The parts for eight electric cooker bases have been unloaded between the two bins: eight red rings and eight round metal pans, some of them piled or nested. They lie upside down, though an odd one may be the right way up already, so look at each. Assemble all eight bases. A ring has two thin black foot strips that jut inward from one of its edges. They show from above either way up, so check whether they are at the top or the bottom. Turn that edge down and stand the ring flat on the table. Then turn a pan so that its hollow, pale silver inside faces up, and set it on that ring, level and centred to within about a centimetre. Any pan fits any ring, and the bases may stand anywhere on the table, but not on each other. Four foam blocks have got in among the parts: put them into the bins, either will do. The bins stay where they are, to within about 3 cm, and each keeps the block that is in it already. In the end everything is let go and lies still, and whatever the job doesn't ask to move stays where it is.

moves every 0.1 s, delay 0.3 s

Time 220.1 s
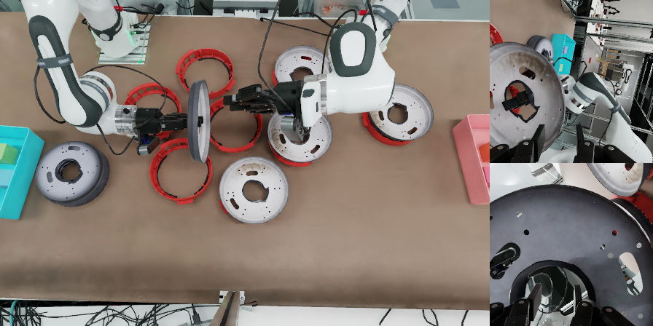C571 R465695352600499498502577564040e377607433 L486659346405530508469406485038e608603437

R499503501500500501540 L501500502
R500503500500500501540 L502500502
R500502499500499501540 L502500501
R501502499499499501540 L502500501
R501501499499499501540 L502500501
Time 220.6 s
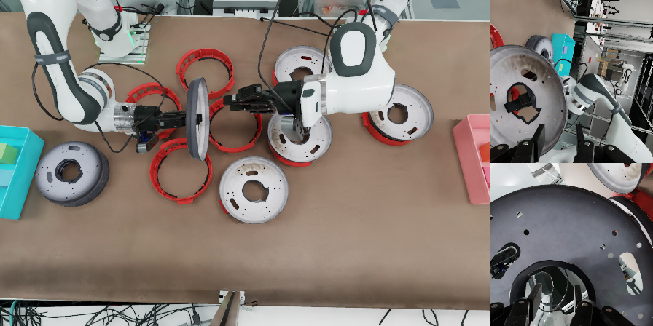C571 R464695353600499498502576564040e376606435 L486659346405530508469406485038e608603437

R501501499499500501540 L501500502
R501500499499500501540 L501500502
R501500499500500500540 L501500502
R501499499500499500540 L501500502
R501500499500499500540 L501500502
R501500499500500500540 L501501502
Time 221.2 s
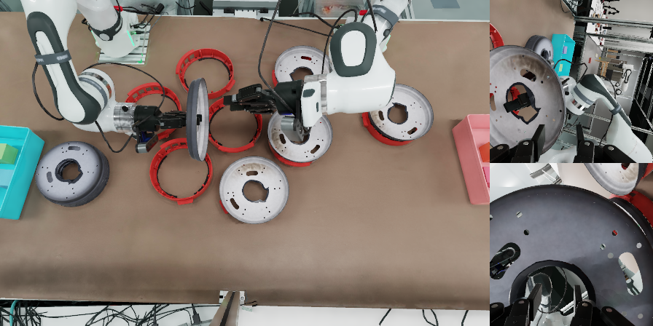C571 R464695353600500498501577564040e376606435 L486659346405530508469406485038e608603437

R501500499500500500540 L501502502
R500501500500500500540 L501502501
R500501500500500500540
R500501500500500500540
R500501500500500500540
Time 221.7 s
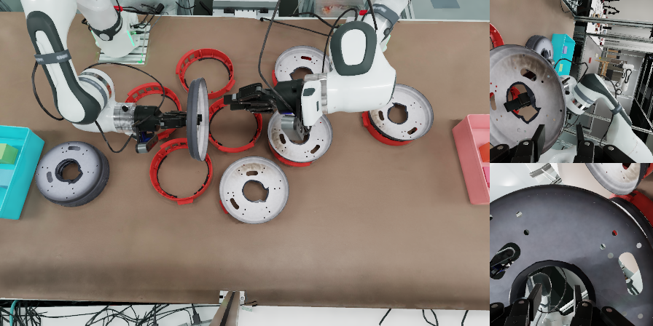C571 R464695353600500498501577564040e376606435 L486659346405530508469406485038e608602437

R500501500500500500540
R500501500500500500540 L490504500
R500501500500500500540 L479508501
R500501500500500500540 L461514503
R500501500500500500540 L445521502
R500501500500500500540 L441521499
R500501500500500500540 L444519494
R500501500500500500540 L453514489
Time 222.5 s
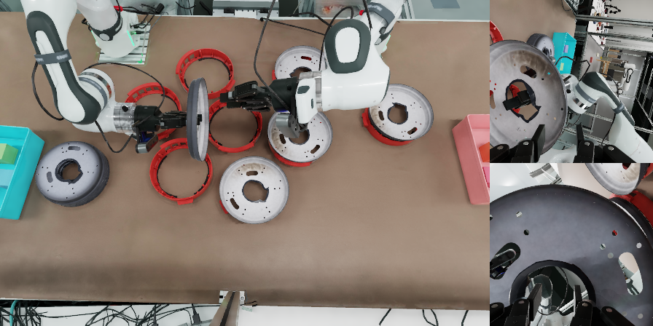C571 R464695353600500498501577564040e376606435 L482661349405531508468407485038e607603437

R500501500500500500540 L462511486
R500501500500500500540 L473506485
R500501500500500500540 L481503486
R501501500500500500540 L486502487
R501501500500500500540 L488501488
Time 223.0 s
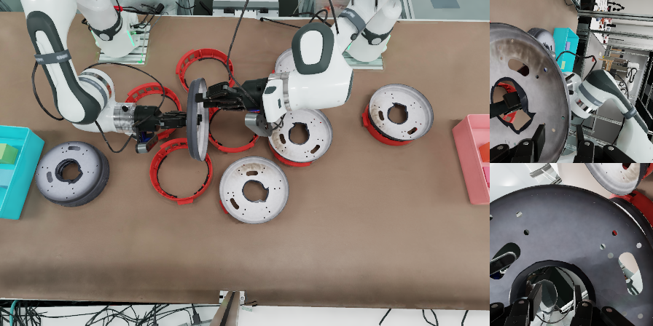C571 R464695353600500498501577564040e376606435 L467667352406532509467407485038e601607432

R500500500500500500540 L489502489
R501500500500500500540 L490503491
R500500500500500500540 L492503494500500501462
R500500500500500500540 L496502496500501500462
R500500500500500500540 L499501499500501500462
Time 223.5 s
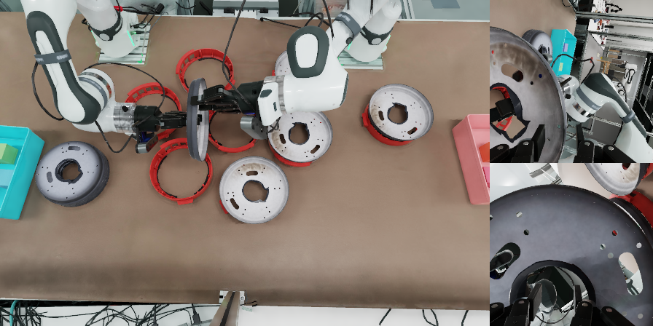C571 R464695353600500498501577564040e376606435 L465667350405531508469406484038e600609429

R500500500500500500540 L501500500500501499476
R500500500500500500540 L502499502500501499491
R500499499500500499540 L503500503
R500499499500500499474 L503500503
R500499499500500499474 L503500503
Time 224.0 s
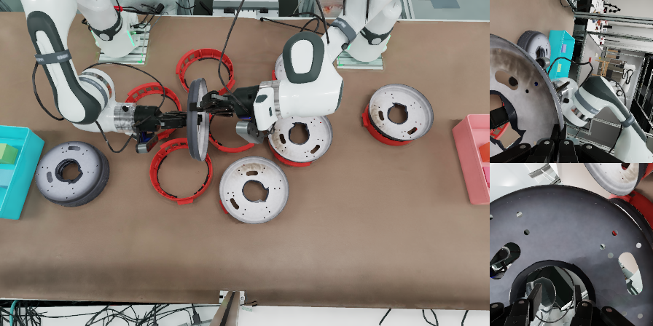C571 R465695353600501498501577564040e376606435 L463667348405530508469406484004e598611427

R500499499500500499474 L503500503
L503500503
L503500503
R499500499500500500483 L502499502
R499502499 L502497501
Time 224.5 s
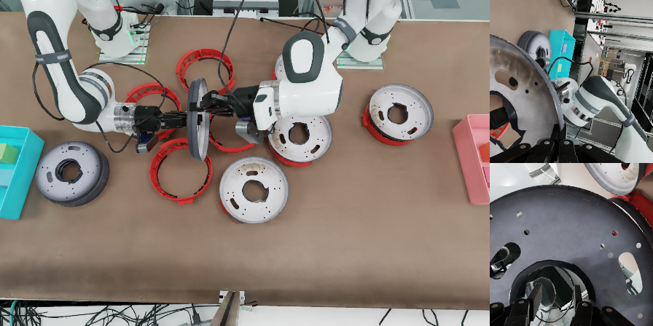C571 R465695353600501498501577564035e377606435 L463668348405530508469406485004e598611427

R498503499 L502496501
R500500500 L500500500
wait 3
R489500501 L512500500
R479500501 L525500500500500500497
R458500501502500502500 L534507507495500492497
R440501503503499504500 L539512515490500485497
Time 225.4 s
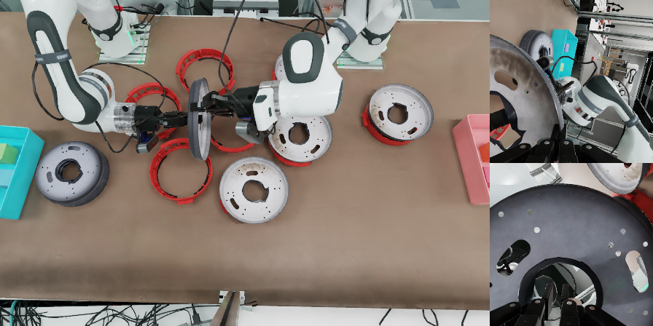C571 R465694353600500498501577564014e376606435 L463669348405531509468407484004e599611427

R422501502511500511500 L530520529483502475497
R412500501517502518500 L520525538480503468497
R410497500523505524500 L507530543478504465497
R412496498525507529500 L499532545478505465497
R415498497526510531500 L493535543479506466497
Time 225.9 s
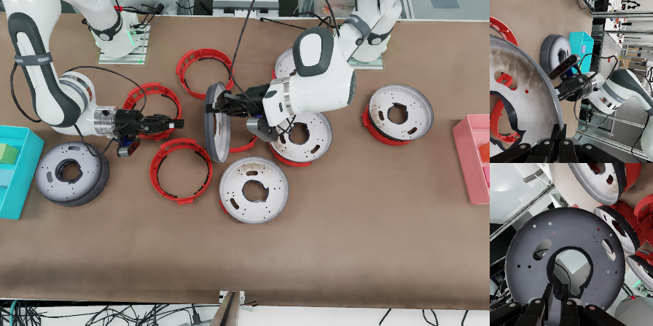C571 R447698351600507499495573568014e372605435 L473675351412547508453412493004e601607432

R417501496526511532500 L491538541481507467497
R417505492525514532500 L487541540482509467497
R416509489524516532500 L484543541484510466497
R415513486523518532500 L479548542486513464497
R415514485521519532500 L472549540488514463497
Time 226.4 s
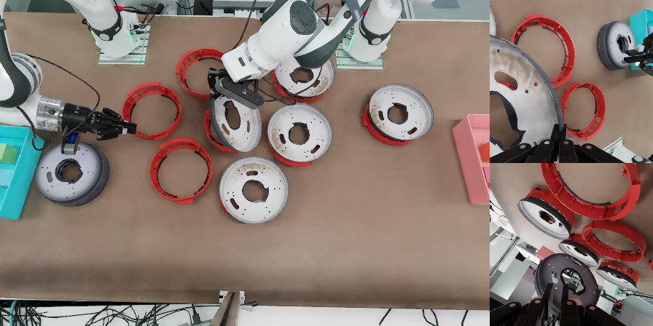C571 R412700348590544499481540589014e363599446 L473689369445584499417446518004e596604443

R416516484520521532500 L467550534490515463497
R418517483518523533500 L463552529492516462497
R423520483516524533500 L463554523494515465497
R427524483514525533500 L463555519496513467497
R433529483512526533500 L467553510497509477497
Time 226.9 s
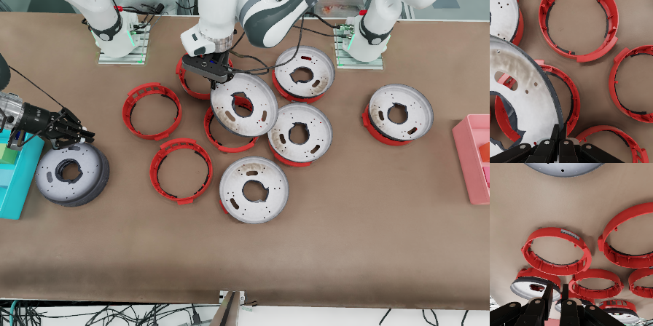C571 R379706343562578499495505600014e360598449 L472706389492599490407497537004e582611445

R437533482510527533500 L472549504498507485497
R445541482507525531500 L479533497498505493497
R450546483505523529500 L486516494499504497497
R465547487503516521500 L490501493499504499497
R478544491502510514500 L493494495499504499497
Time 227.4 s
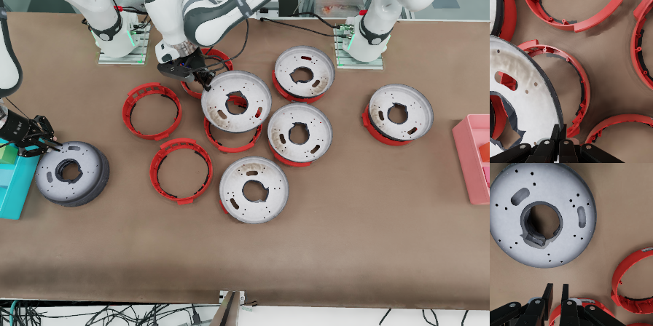C571 R350714339524597499531493595014e360599446 L465725398526596486417529547004e559635443

R488530494501504508500 L493494498499505499497
R492516497501501505500 L494498499499505499497
R495505498500500504500 L494502500499504499497
R497499498 L495505501
R498498498 L497505501
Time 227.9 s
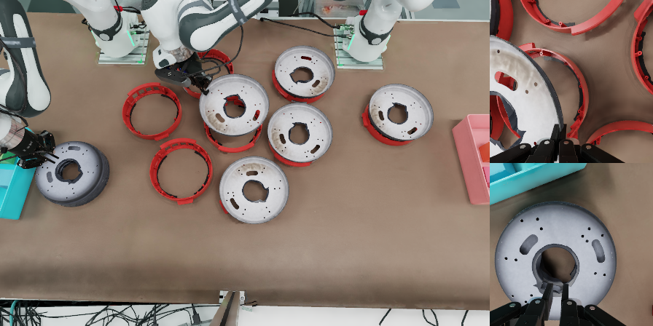C571 R340729335504600500548498588014e364603437 L463726396527595485417531547004e556641443

R498498498 L498503499
R499499499
L501498498
L501497499
L501498500
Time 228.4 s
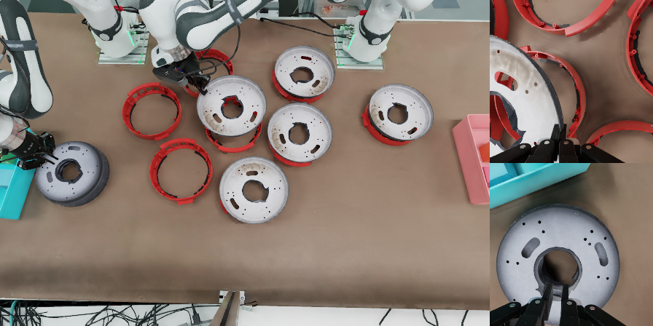C571 R339729335502600500548499587014e365603436 L461728397527595484419532550004e554643444

L502499501
L502499501
L502499501
L502499501
L502499501
L502499501
R500513499 L500511501501500501497
R501525498 L498522500501500503497
R502545498 L498542500501500503497
R504561497501499499500 L497558500501500503497
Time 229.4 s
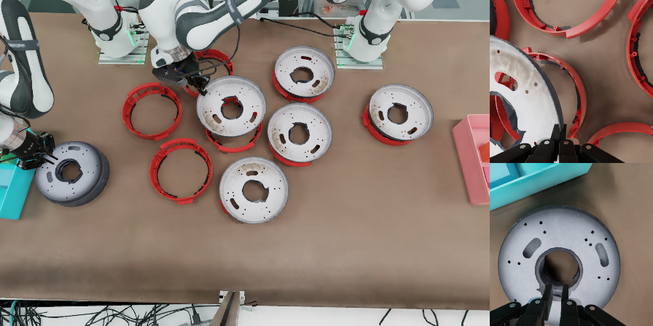C571 R339729335501600500548500588014e366604436 L461727396527595484419532550004e554643443

R506563497 L498559500
R505558497500499496500 L498553500
R503545496499499496500 L497540499499498503497
R502532495499499495500 L496529498499498503497
R503517494499499495500 L498516498499498502497
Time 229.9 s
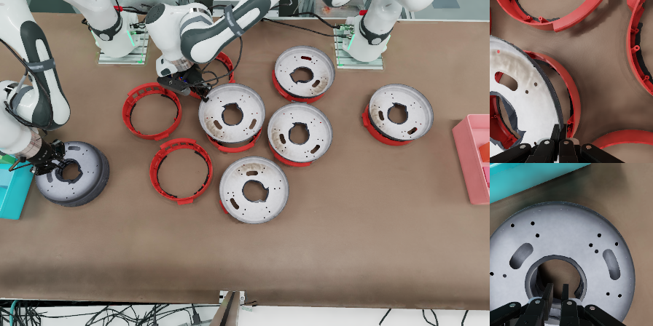C571 R339745335497600501549500587014e368609428 L462741397526595484420530552004e554646442

R505506493499499495500 L501509498
R506500493498499495500 L500505498
R507499494498499495500 L500504498499497501497
R507499496498499495500 L499504499499497501497
R506500496499499495500 L499504499
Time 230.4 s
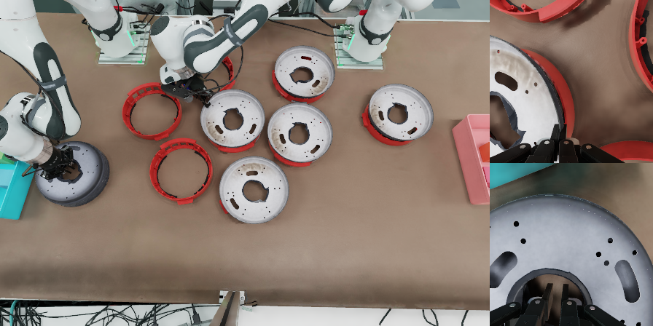C571 R338756335497600502549500587014e369614422 L462749397526595485420530552004e553649442

R505499497499499496540 L499504499
R502499498499499497540 L499504499
R502499500500499498540 L499504499499498501522
R501499501500500499540 L499504499499499501522
R501499501500500500540 L499504500500500501522
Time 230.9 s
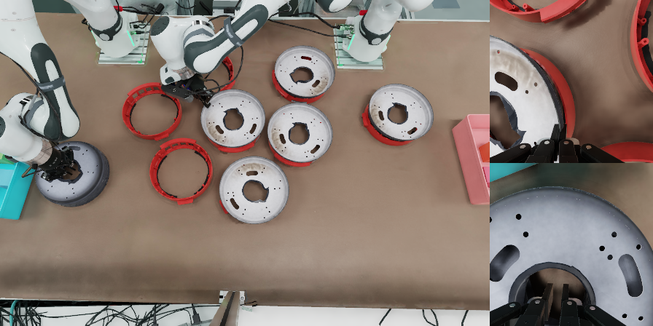C571 R339756334500600500548500588020e369615421 L462749397526595485419530551004e553649442

R502499501500500500540 L498504501500500501511
R502488501500500500540 L496493503
R501476501500500500540 L493481505
R510456502500497497540 L493458502501498505500
R517436504500495494540 L493437500501497508500
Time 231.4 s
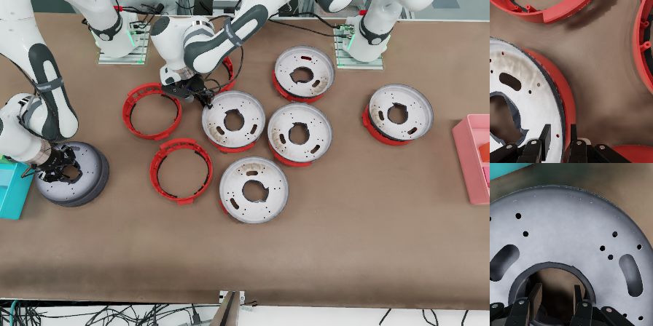C571 R339756334501600500548499588039e368614422 L462750396526595484419531550025e553648442

R538425509499487485540 L504421489504491518513
R554422514497480478540 L516414479506487527513
R570430519494476472540 L533417469510483533513
R578440521492474469540 L549421464512481535500
R581451524490475470540 L558427463514481535500
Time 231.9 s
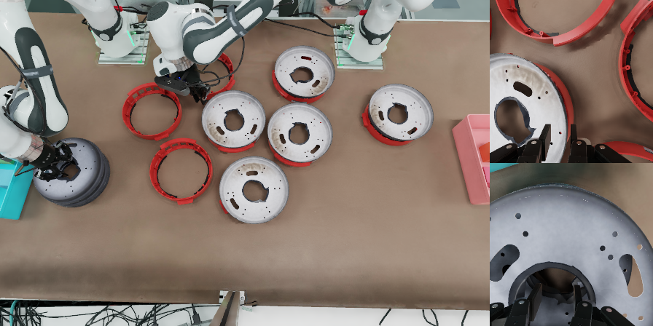C571 R346743333510599500541495591039e366609428 L457734392515597483414521546031e558640441

R582458525489476471540 L558432464515483534500
R583463525488478472540 L554436463515484533500
R584465525487480473540 L549437460515485532500
R584466525485482474540 L544438457517486533500
R584466525484483474540 L539437453518486533500
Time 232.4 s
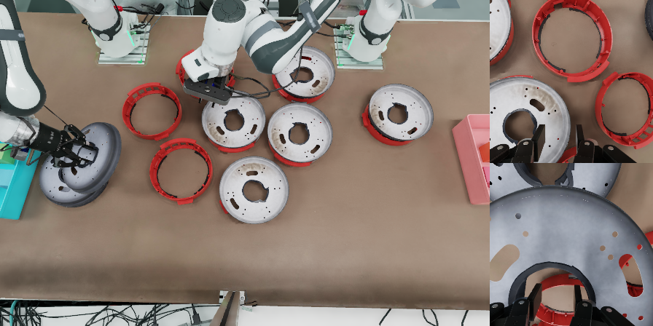C571 R377722336549587499506498600039e363602440 L469705373471596497407472522038e585613437

R584467526483484474540 L534438451520487534500
R584468526482485474540 L530439452523489534500
R584470526480486473540 L521442456525491535500
R584472526479487472540 L513442456526492536500
R583474525477489471540 L499449459524495535500
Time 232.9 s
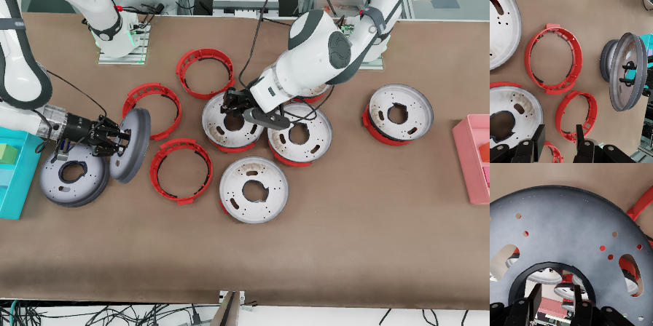C571 R412711342577563498485522596039e365600443 L486683352433574507425434491038e602604437

R582478523476490470540 L489456461523497533500
R575484519476492471540 L474470472516499526500
R570490516477494472540 L463479481510500519500
R555496512481496478540 L466483489505501513500
R544499509486498483540 L474482494502501510500
